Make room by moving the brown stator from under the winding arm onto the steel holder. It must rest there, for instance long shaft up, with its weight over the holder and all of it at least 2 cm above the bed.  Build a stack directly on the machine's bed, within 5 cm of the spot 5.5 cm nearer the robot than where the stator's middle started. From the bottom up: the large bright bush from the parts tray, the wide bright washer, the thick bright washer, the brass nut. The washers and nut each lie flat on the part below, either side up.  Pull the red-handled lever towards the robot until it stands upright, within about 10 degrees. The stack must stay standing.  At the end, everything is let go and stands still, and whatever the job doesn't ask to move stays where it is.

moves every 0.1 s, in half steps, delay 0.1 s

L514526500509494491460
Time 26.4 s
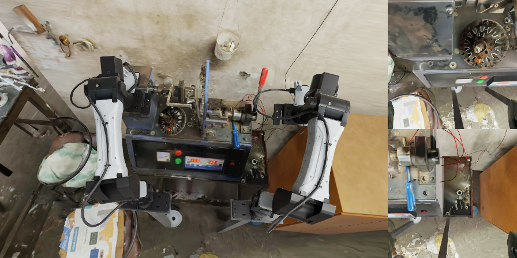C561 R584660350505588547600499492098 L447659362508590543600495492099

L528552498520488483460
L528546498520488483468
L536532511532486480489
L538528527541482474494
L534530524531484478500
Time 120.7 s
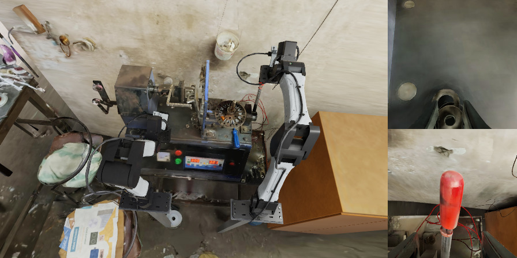C561 R582676414506577564600500491054 L466728378516569571598495483022

L503510490494498497500
L503510490494500497500
L504510487494500499500
L504510487494500499500
L505510489494500499500
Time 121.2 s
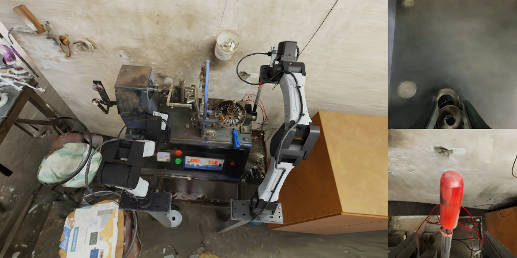C561 R582676414506577564600500491054 L466728377516569570598495483022

L505510491
L505510491
L505510491
L505510491
L503510492
L503508492
L501508492
L501508492
L501510492
L503508494
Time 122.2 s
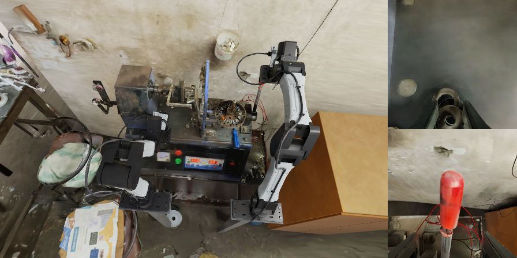C561 R582676414506577564600500491054 L465728377516570570598494483022

L503508492
L501508494
L501510494
L501510494
L501510494
L501508494
L501508494
L501508494
L501508494
L501508494
L501508494
L501508494
L501508494
L503506494
L503504492498500498500
L505502491
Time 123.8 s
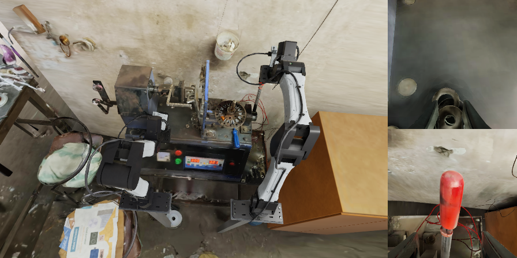C561 R582676414506577564600500491054 L465728377516570570599494484022

L507500489500500500500
L507498489
L505496491504500499500
L503496492
L503496494
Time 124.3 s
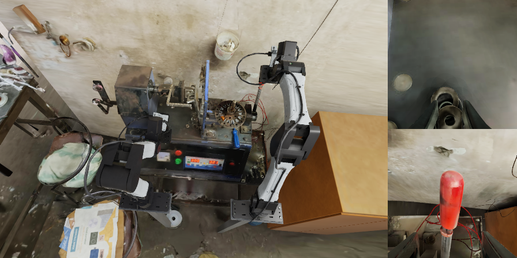C561 R582676414506577564600500491054 L466728376516570569598493484022

L503496494
L503496494
L501496494
L502496498
hold
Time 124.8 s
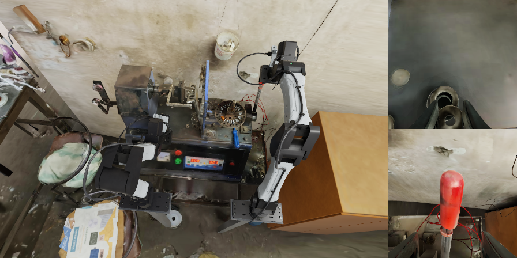C561 R582676414506577564600500491054 L467728374517570570598492484022

L500496502
L500496502
L500496500
L500496500
L500496502
L500496500
L500496502
L500496502
L500496500
L500496502
L500496502
L500496502
L500496500
L500496502
L500496502
L500496502
L500496502
L500496502
L500496502
L500496502
L500496502
L500496502
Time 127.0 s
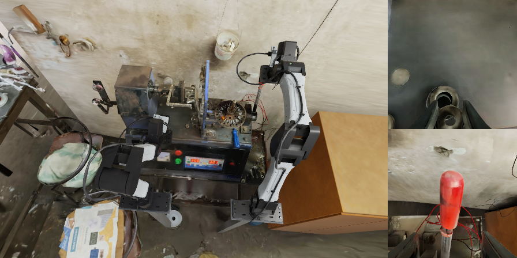C561 R582676414506577564600500491054 L467728374516569570598493484022

L504472514512502498500
L506446525522502497500
L507432533530500496500
L506418544538500495500
L504418546550500493500
L500418546562500494500
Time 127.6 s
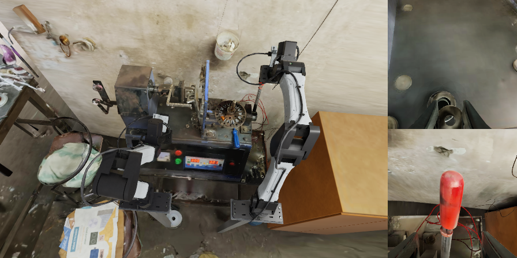C561 R582676414506577564600500491054 L468723375518564575598492483022

L499434540554500497500
L499442540546500498500
L499446540538500499500
L497452535532500500500
L496460529528500500500
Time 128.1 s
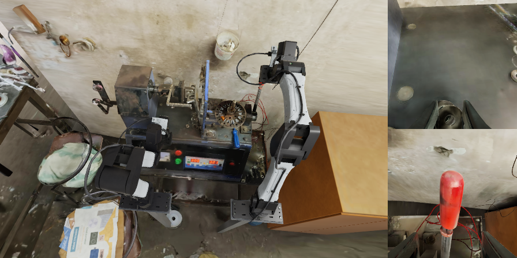C561 R582676414506577564600500491054 L468723375519553582598494482022

L497466525524500501500
L495468523522498501500
L495464525522498501500
L496458529522498501500
L498458529522498501500
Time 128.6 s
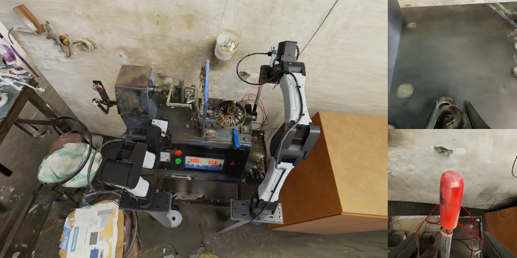C561 R582676414506577564600500491054 L467724375518552584598495481022

L498460529520500499500
L498462527520500499500
L499462524518500500500
L497462525518498500500
L497462525518498500500
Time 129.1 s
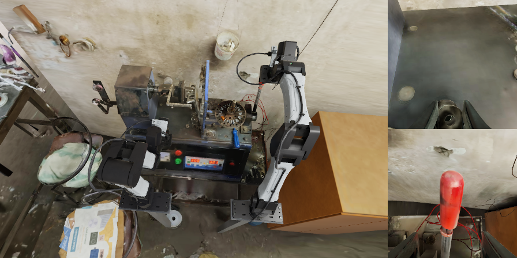C561 R582676414506577564600500491054 L467724375518550584598496482022

L497462525518498500500
L499462524518500500500
L499462524518500500500
L499462524518500500500
L499462524518500500500
L499462524518500500500
L499464522516498500500
L499470520514498498500
L498478516510498499500
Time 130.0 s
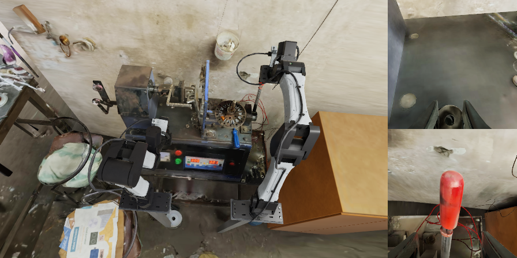C561 R582676414506577564600500491054 L467722377518547586598497481022

L498482514508498499500
L498484512506498499500
L498486512
L498488512
L498488512
L498488512
L498488512
L498488512
L496492515
L496498517
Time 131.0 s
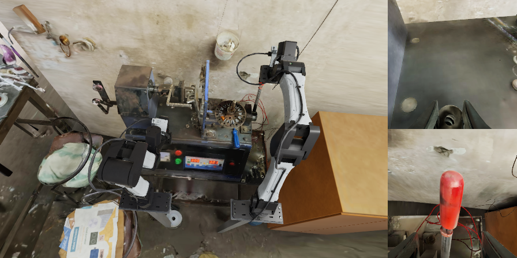C561 R582676414506577564600500491054 L467721377518546587598497481022

L496506517502498500500
L497506519
L497502519
L498498518506498499500
L500496518508498499500
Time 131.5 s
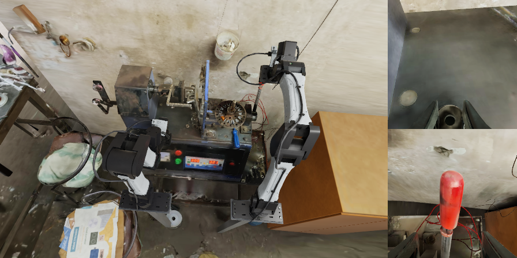C561 R582676414506577564600500491054 L466726377517549586598497482022

L500494516508498497500
L502498514506500497500
L502498512
L499496510
L499494510
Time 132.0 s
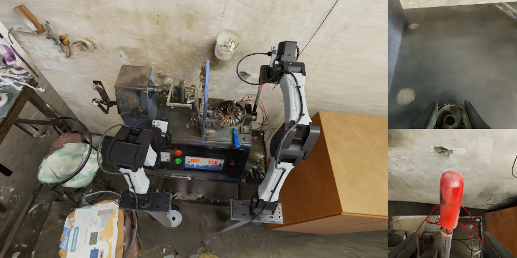C561 R582676414506577564600500491054 L466728378517548586598497482022

L499494508
L501494506
L501494506
L501496506
L501496506
L501496506
L501496506
L501496506
L501496506
L501496506
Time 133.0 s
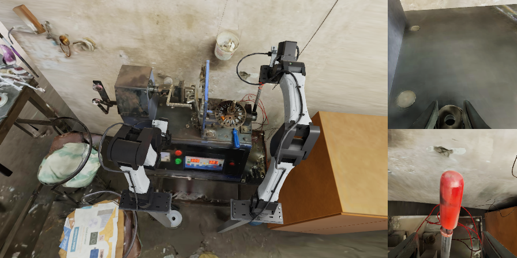C561 R582676414506577564600500491054 L466728378517547586598497482022

L501496504
L501494504
L501494504
L501496504
L501496504
L501496504
L501496504
L501496504
L501496504
L501496504
L501496504
L501496504
L501496504
L501496504
L501496504500500500515
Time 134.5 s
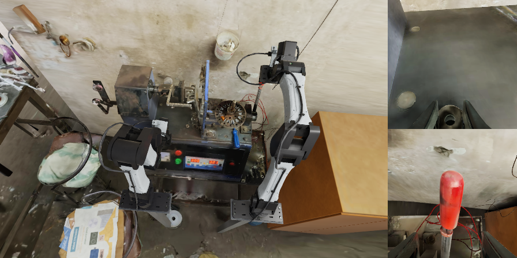C561 R582676414506577564600500491054 L466728378517547587598497482022

L501496504500500500515
L501496504500500500510
hold
hold
hold
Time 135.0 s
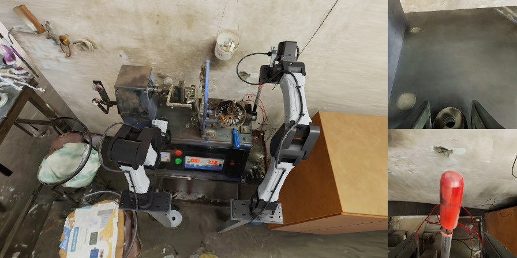C561 R582676414506577564600500491054 L466727379517547587598497482036

L499476490502500500500
L497456478
L502442469504502499500
L508456456500504500500
L537510459486514502500
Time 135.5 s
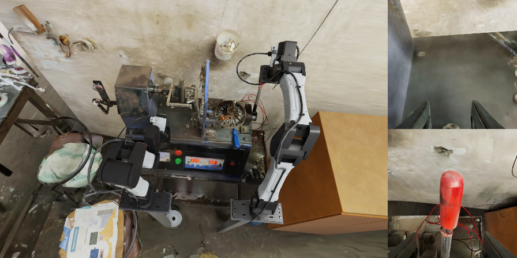C561 R582676414506577564600500491054 L466713378518537591598497482036

L564550465478524505500
L567564475478526505500
L567554485484526504500
L562530496494524503500
L565514503500524500500
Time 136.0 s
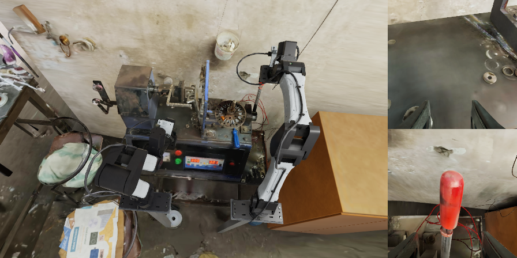C561 R582676414506577564600500491054 L477722373529548582595496468036

L557504506504522499500
L543500504506516499500
L533502508504512499500
L530506510502510500500
L528506512502508500500
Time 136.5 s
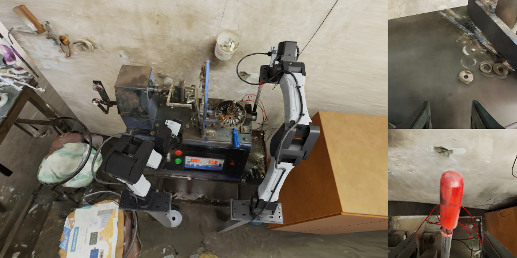C561 R582676414506577564600500491054 L483724374536549580592497461036

L528506510502508500500
L525508509502508500500
L523506509502506500500
L523508509502506500500
L521504505504506499500
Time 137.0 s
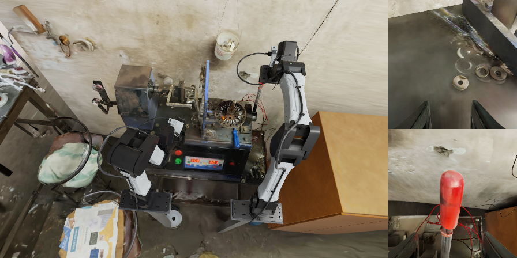C561 R582676414506577564600500491054 L487726376537550578591496459036

L514502502
L510500501
L510498501
L510500499
L510502499
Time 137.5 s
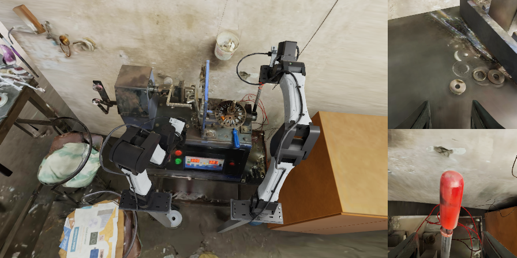C561 R582676414506577564600500491054 L488726377538549579591497458036

L510502499
L510502499
L510502499
L510502499
L508502499
L504500499
hold
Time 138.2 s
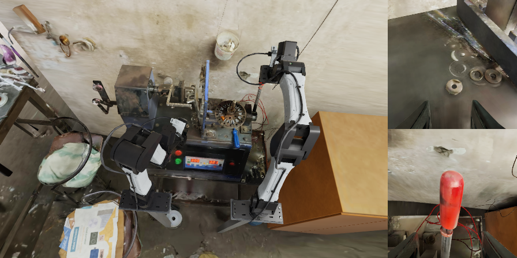C561 R582676414506577564600500491054 L489726377539549578590497457036

hold
hold
hold
L505504503
L507506509
L510508513
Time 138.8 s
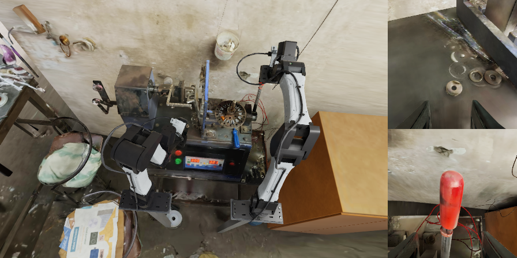C561 R582676414506577564600500491054 L489726377539548578590497457036

L508504517
L508504517
L508504515
L508506515
L508506515
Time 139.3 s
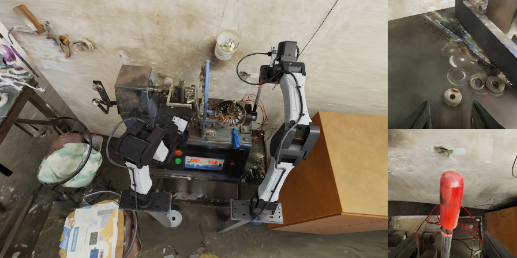C561 R582676414506577564600500491054 L491728380540548578590497456036

L506506517
L506504515
L506506515
L508506515
L506510513496498501500
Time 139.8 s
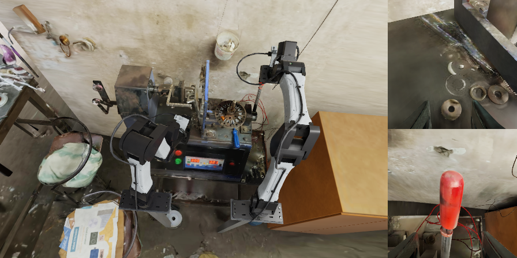C561 R582676414506577564600500491054 L493729384540548578590497456036

L503514510
L501518508494498501500
L498522502492498503500
L496522501492498503500
L495522497492498503500
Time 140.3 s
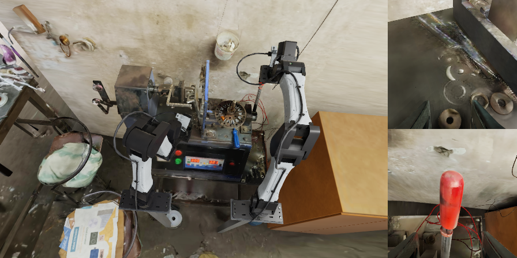C561 R582676414506577564600500491054 L494730386540548578590497456036

L495528495492498503500
L493528491490498503500
L493526491490498503500
L492524489490498503500
L492530487488498504500
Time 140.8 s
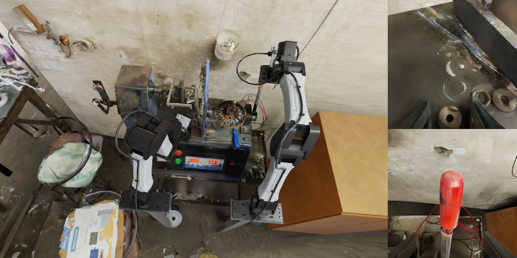C561 R582676414506577564600500491054 L494732385540550577590497456036

L490536485487498506500
L490540483487498506500
L500500500500500500500
hold
hold
hold
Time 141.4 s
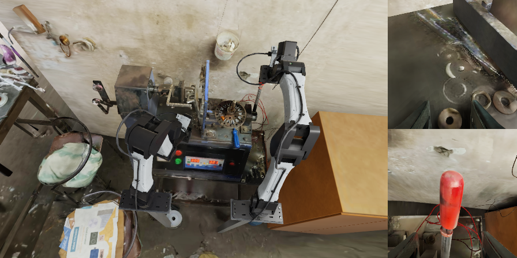C561 R582676414506577564600500491054 L494732386540549577590497456036

L497504496498500500495
L497508494496500501495
L497510492496500503493
L497512490494500503493
L494516489494500503493
L494518487492500503493
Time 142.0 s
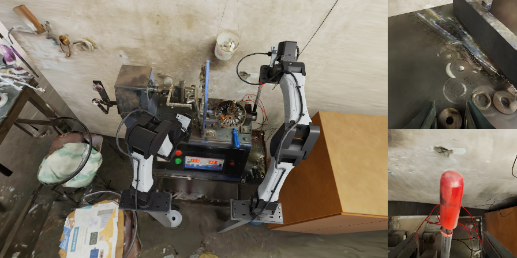C561 R582676414506577564600500491054 L494732386540549577589497455026

L494518487492500503493
L494518489492500503493
L494518487492500503493
L494518487492500503493
L494508489496500501495
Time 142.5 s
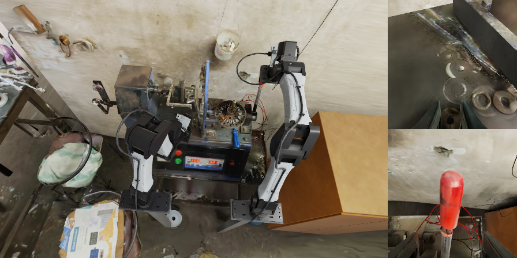C561 R582676414506577564600500491054 L494732386540549577589497455018

L497500490498500500495
L499492496502500498506
L500484502506500497500
L509484519506498497500
L517486534506496497500
L523488549505496495500
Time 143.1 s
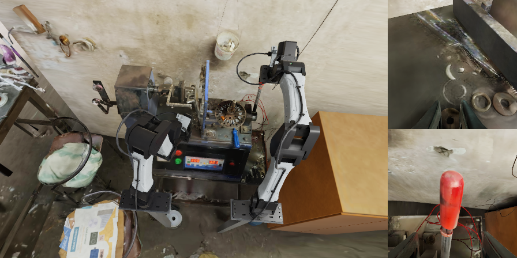C561 R582676414506577564600500491054 L495731387541548578589497455018

L521502550502494498500
L506516529496494501500
L503520522494494501500
L503518522494492501500
L506516525494492501500
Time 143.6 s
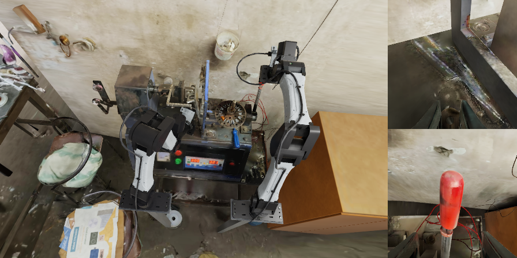C561 R582676414506577564600500491054 L500729396541543580589498455018

L503514520494492499500
L500516514492494501500
L498522512492494501500
L500522512492494501500
L498522512492494501500
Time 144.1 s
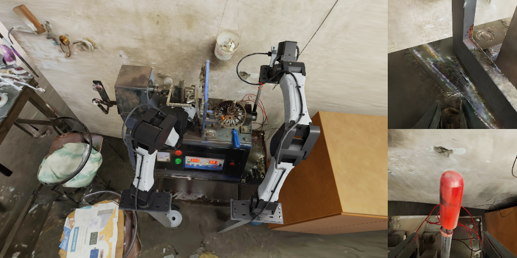C561 R582676414506577564600500491054 L502729400541543580590498456018

L497524508490494501500
L497526506488494504500
L494524503488494504500
L494522499490494501500
L494520497492494501500
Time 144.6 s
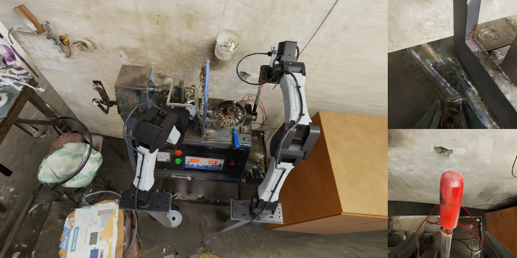C561 R582676414506577564600500491054 L502730402540546579590498456018

L494516497494494501500
L494516497494496501500
L494516499494496501500
L494516499494496501500
L492514499494496501500
L492514499494494501500
L492514499496494501500
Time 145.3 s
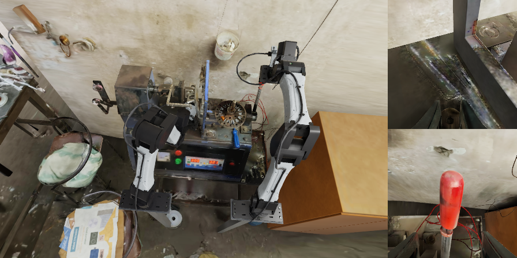C561 R582676414506577564600500491054 L502731401540547579590498456018

L494512501496494501500
L494512501496496499500
L494512501496496499500
L494512501496496499500
L494512501496496499500
L492512501496494501500
L492512501496494501500
L494512501496494499500
L494512501496496499500
L494510501
L494512501
L494512501496496501500
L494512501496496501500
L492512501496496501500
L492512501496496501500
L494512501496496501527
L492512501496494501527
L492512501496494501516
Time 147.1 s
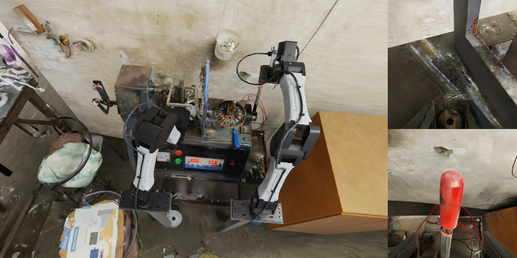C561 R582676414506577564600500491054 L502731401539547579590497457036

L494510501
L494510501
L494512501
L488502484500496498500
L479494467503496495500
L468488440500496498500
L462474429500496498500
L471474448
